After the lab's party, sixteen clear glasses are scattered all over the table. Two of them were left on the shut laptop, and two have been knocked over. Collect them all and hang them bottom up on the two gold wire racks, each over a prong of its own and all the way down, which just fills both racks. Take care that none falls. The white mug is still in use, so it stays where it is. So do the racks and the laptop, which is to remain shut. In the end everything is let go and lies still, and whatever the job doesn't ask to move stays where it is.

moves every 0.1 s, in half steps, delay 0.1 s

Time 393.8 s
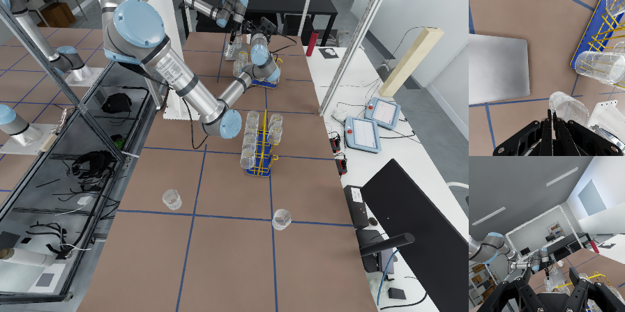C555 R532620548505500600587550495088 L491711678466588466510467406006

L501400304461480541495
L507386296460478542495
L517364274453472545495
L516386318463478535495
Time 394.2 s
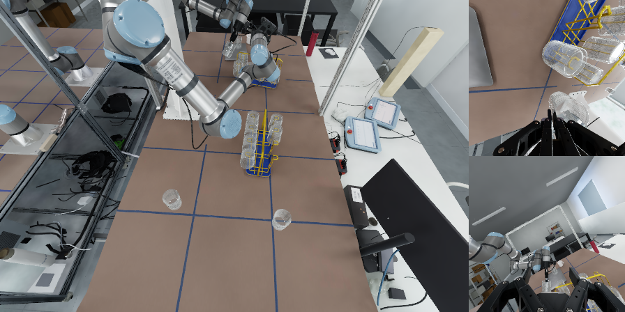C555 R532620548505500600587550495088 L491699653455573449524455414006

L524372307462474536495
L534360302459470537495
L544342284455464539495
L537372330464470530495
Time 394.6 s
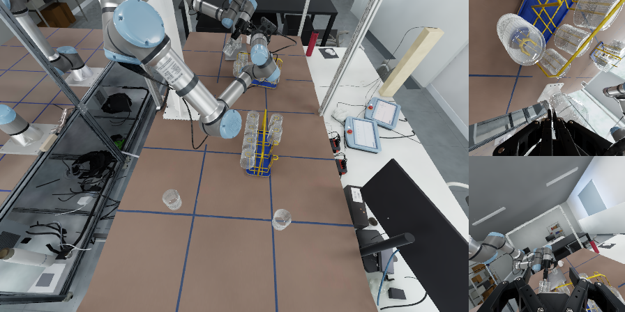C555 R532620548505500600587550495088 L493683630451555433541447426006

L547364327462466529495
L556358329462462529495
L569346321460458530495
L579338321458454531495
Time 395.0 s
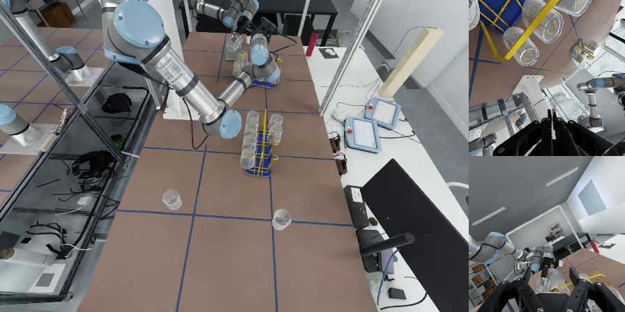C555 R532620548505500600587550495088 L499667608455537418558443442006

L586338329460452530495
L589344344462450526495
L589354361465452523495
L586366382468454518495
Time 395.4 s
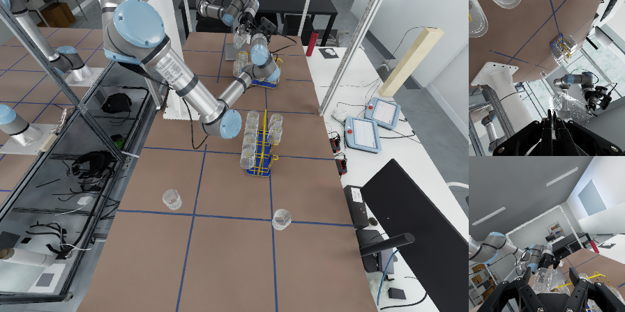C555 R532620548505500600587550495088 L507650590467520408573443462006

L579380400472456517495
L573394418476460515495
L564410433480464513495
L555426449483470509495
